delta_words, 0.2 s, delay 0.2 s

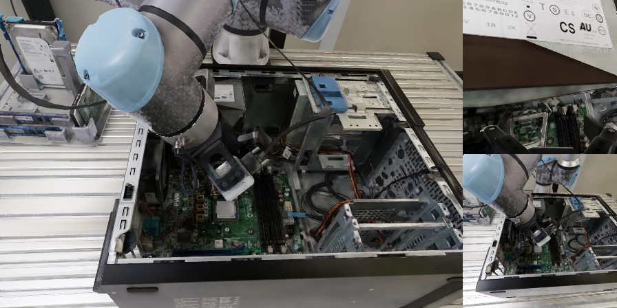R 36 407 327, 41 86 32, 91 -40 -9, 88. Camera 462, 5 76 65, 100 -7 0

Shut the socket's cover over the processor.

R right 2 up 22 near 27 tipnear 5
